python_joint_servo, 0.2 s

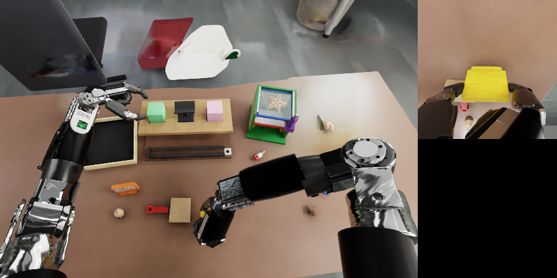R joints -92 -41 93 -106 109 -30 -37, 196 -18 46, 0 42 -91, -100 1 1, 64, tips 15 4 151, 2 90 147, -6 34 79, -21 38 75, -39 42 75. L joints -81 31 -23 -34 -6 -4 -45, 536 126 149, -6 -76 -64, 100 -8 0, 63, tips -45 2 141, -34 86 137, -20 31 71, -5 35 68, 12 40 69. Camera 134 -23 667, 46 -6 -89, -12 -99 0
right.servo_j([-1.611, -0.716, 1.631, -1.855, 1.895, -0.517, -0.654])
right.gripper.move(0.064)
right.move_thumb(0.015, 0.004, 0.151)
right.move_index(0.002, 0.090, 0.147)
right.move_middle(-0.006, 0.034, 0.079)
right.move_ring(-0.021, 0.038, 0.075)
right.move_little(-0.039, 0.042, 0.075)
left.servo_j([-1.414, 0.543, -0.396, -0.590, -0.112, -0.073, -0.789])
left.gripper.move(0.063)
left.move_thumb(-0.045, 0.002, 0.141)
left.move_index(-0.034, 0.086, 0.137)
left.move_middle(-0.020, 0.031, 0.071)
left.move_ring(-0.005, 0.035, 0.068)
left.move_little(0.012, 0.040, 0.069)

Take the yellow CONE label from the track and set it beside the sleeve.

right.servo_j([-1.606, -0.710, 1.637, -1.846, 1.901, -0.512, -0.655])
right.gripper.move(0.021)
left.gripper.move(0.068)
left.move_index(-0.034, 0.085, 0.137)
